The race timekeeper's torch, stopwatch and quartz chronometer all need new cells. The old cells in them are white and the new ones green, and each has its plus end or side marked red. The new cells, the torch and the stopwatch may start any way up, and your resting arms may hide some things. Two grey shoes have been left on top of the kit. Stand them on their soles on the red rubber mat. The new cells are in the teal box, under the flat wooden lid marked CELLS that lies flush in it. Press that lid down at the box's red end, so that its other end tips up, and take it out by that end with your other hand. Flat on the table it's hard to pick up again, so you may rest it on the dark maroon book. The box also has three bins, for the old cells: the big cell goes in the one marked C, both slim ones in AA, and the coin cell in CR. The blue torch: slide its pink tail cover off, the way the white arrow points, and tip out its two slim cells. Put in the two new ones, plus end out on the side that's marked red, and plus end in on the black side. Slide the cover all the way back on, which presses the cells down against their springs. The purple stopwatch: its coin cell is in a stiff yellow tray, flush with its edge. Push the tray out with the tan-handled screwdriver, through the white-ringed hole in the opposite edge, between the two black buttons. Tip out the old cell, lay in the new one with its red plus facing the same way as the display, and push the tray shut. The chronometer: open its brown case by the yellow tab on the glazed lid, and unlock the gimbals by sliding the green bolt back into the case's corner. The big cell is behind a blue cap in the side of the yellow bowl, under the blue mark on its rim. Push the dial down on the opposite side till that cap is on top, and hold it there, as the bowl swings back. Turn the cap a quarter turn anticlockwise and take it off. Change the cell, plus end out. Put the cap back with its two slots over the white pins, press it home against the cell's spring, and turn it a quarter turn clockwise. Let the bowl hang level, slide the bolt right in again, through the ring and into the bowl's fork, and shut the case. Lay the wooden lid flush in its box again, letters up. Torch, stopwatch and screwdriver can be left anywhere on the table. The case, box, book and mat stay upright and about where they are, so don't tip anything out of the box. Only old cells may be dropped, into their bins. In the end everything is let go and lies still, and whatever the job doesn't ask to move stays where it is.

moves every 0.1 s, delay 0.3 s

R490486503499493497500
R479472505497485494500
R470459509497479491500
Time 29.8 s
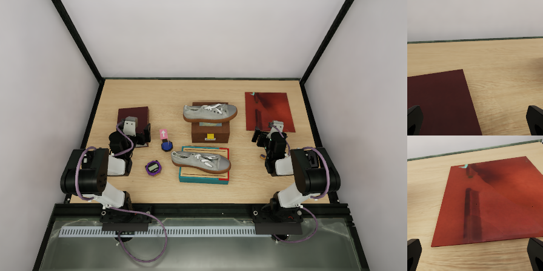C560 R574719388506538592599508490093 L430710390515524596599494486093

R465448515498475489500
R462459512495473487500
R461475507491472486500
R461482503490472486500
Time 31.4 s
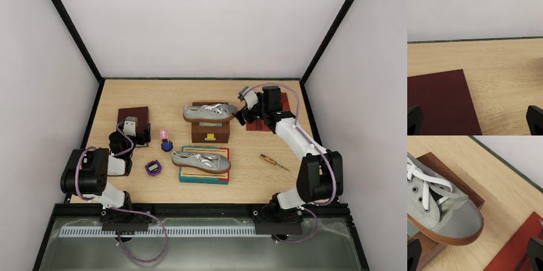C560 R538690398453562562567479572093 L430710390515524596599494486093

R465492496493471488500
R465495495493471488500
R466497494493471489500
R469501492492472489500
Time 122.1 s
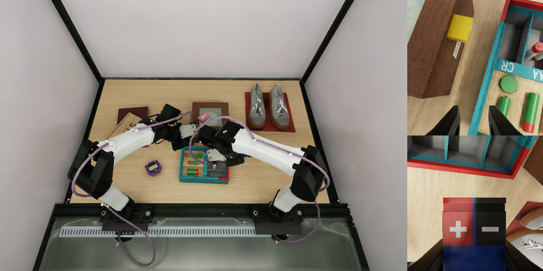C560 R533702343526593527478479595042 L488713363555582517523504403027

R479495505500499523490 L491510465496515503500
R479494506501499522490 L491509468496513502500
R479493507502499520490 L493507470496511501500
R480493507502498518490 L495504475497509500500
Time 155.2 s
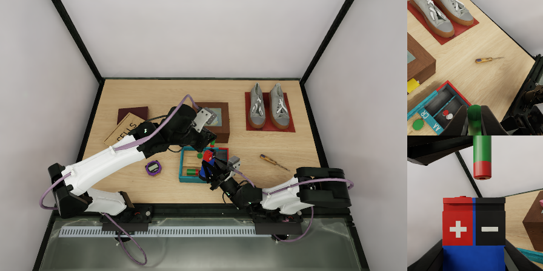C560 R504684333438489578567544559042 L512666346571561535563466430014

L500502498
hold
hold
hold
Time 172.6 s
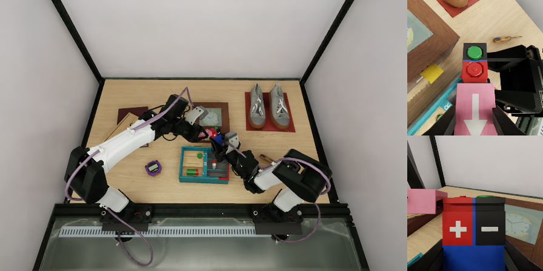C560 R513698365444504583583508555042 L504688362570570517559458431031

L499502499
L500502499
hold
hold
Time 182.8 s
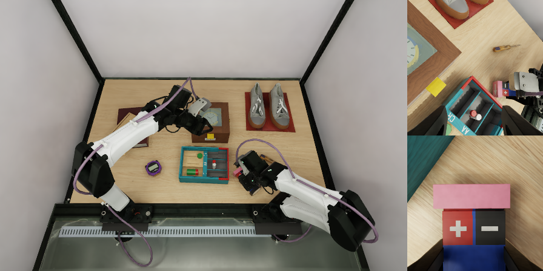C560 R546735331484595525580498559042 L507683367569570517559458431049

hold
hold
hold
R498485502501500502490 L507511492505502500500
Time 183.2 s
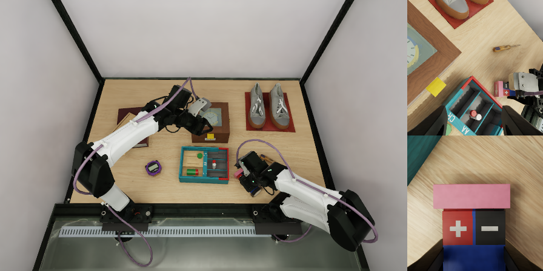C560 R547735330485596524581498559042 L507683367569570517559458431049

R497472504501501504490 L514521484509504501500
R496458506502501505490 L519531477513506501500
R493458510503501506490 L519526481512505500500
R491462513505501509490 L520524486514505499500
R491469513504502511490 L521523489516504498500
R489469515505503514490 L523527485518505499500
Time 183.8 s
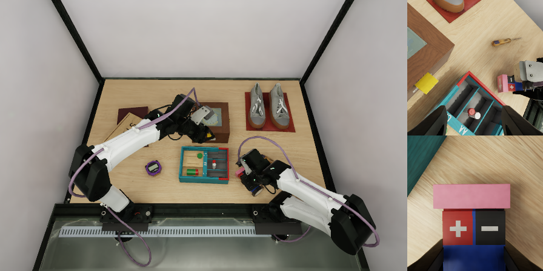C560 R546727331483595525582500557042 L510691359569570517556463425049

R487469516506501513490 L520522487516505499500
R487474514506499510490 L521521488517505498460
R489481510505497507490 L521521490518504498460
R491485508505497505490 L522527486519505499465
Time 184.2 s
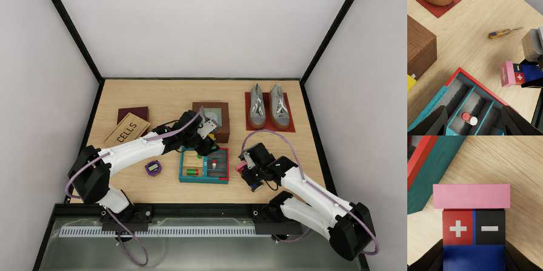C560 R546721334476593527585507552042 L516700351570568521551473418042

R492486508505497504490 L521525486516505499490
R493486508505498504490 L519524490515504499500
R493486508506498504490 L515524495513502500500
R494487508505498503490 L513523495512502500500
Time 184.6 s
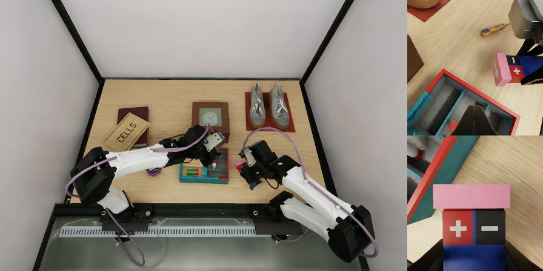C560 R545720334474593527585509552042 L521706345572565525546483413000

R495491506504498502490 L511522495511502501500
R497495505503499502490 L510520495510502501500
R498498503 L507518497508502501500
R499500502 L506517498507502501500
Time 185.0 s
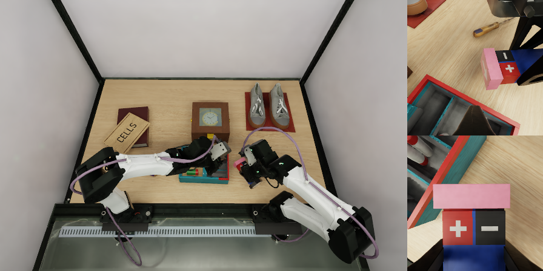C560 R543717336471591529584509554042 L526711342574561529543491410000

R499500502 L504518498506501502500
L504518496506501502500
L504520495506502503500
L503519496505502503500
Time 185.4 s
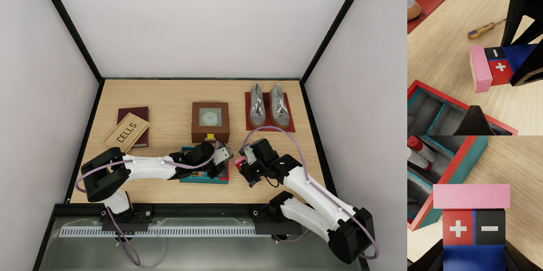C560 R543717336470591530584509554042 L527712341575559530541494409000

R500502499 L501516499504501503500
R501502498 L499514500503500502500
R501502498 L498513500503500502500
R501503498 L498514500502500503500
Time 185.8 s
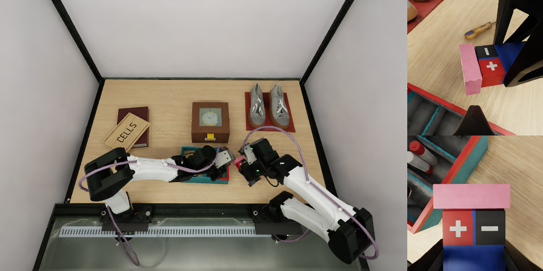C560 R543716337470590531583509554042 L529714339575558531540497408000

R501503498 L499514499502501503500
R501503498 L499512499501501503500
R501503498 L499509500
R501503498 L499503500
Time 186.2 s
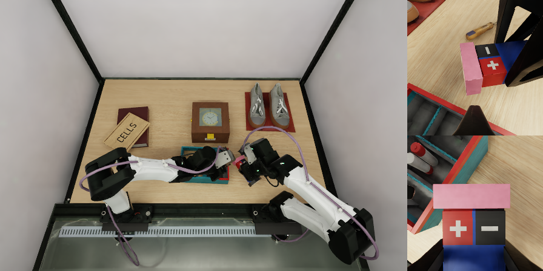C560 R543716337469590532583509554042 L529715340575558532540499408000

R501503498
R501503498
R501503499
R501502499
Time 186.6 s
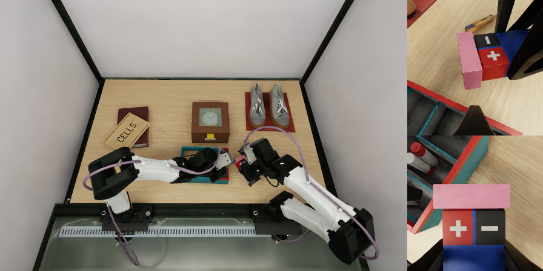C560 R543716337469590531583509554042 L529717339574559532540500408000

hold
hold
hold
L503498500
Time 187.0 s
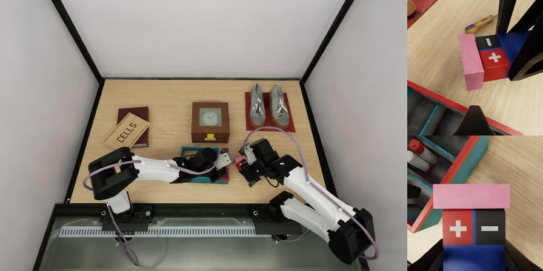C560 R543717336470590531584510554042 L529717339574559532540500408000

L507495500501500500500
L510495501
L513494503
R498500499499499500490 L515492507
R496499498499498501490 L516488509502499498500
R493498496498496503490 L515486510502499497500
R493498497499497503490 L511489508502499498500
R494498497499497503490 L509490507
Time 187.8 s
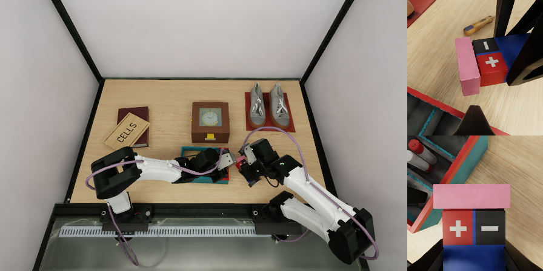C560 R543717336470590531584510554042 L531717340574559532539500408000

R495498498500498502490 L508490505
R496498499 L508490505
R496498499 L508490505
R497498499 L508490505
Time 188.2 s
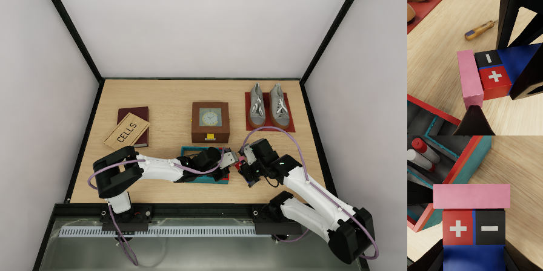C560 R542717336468590530583511555042 L532716340574559533540501408000

R497498499 L506492504
R496498499 L505492503
R496498499 L505493503
R496498499 L505493502501500497500
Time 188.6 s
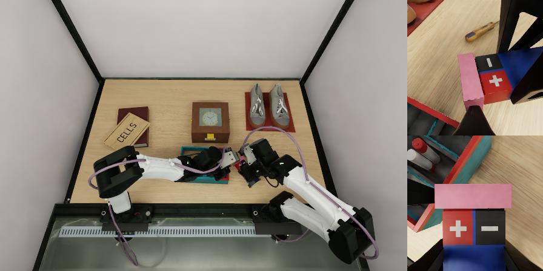C560 R542717336469590530583511554042 L533716341574559533540501408000

R496498499 L505493502501500497500
R496498498499498502490 L504493502501500497500
R496498498500498502490 L504493502501500497500
R496498498500498502490 L504493501501500497500
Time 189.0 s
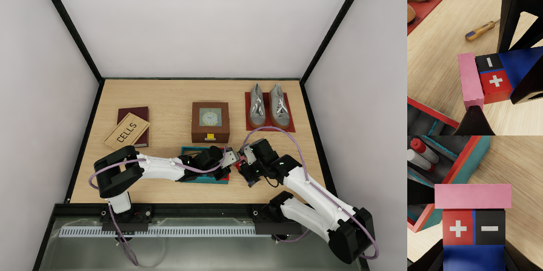C560 R543717336469590530583511554042 L533716341573559533540501408000

R496498498500498502490 L504493501501500497500
R496498498 L504493501501500497500
R496498498 L504493502501500497500
R496498498 L498493498501500497500
R496498498499498502490 L493491495501500497500
R501512493498496496490 L485487490501500497500
R505523488497495490490 L477483486501499497500
R508528486496495488490 L474482485
R514533487496497486490 L479490488
R519529495499501486490 L481507492498499503500
R519526500501502486490 L482524492496499507500
R518522502502502487490 L482528492495500508500
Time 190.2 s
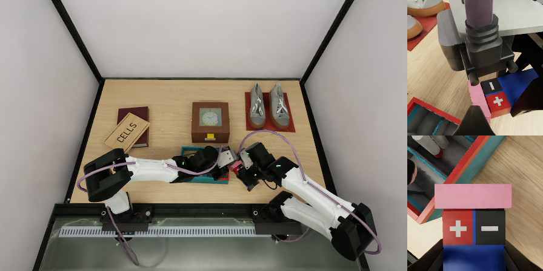C560 R541723330470593523578510561042 L531705339579551535540502408000

R518517504502503488490 L484524492495500507500
R517515505503504490490 L484523492495500507500
R516513508504505491490 L485522492496500507500
R515515508504505491490 L488515494496500505500
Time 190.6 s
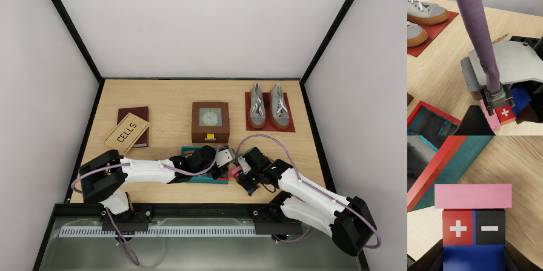C560 R542729328474595519577508563042 L530705339578551536541503409000

R516515507503505491490 L493508496497500503500
R516515507503505491490 L497502497
R515513507503505492490 L499499498
R515511508503505492490
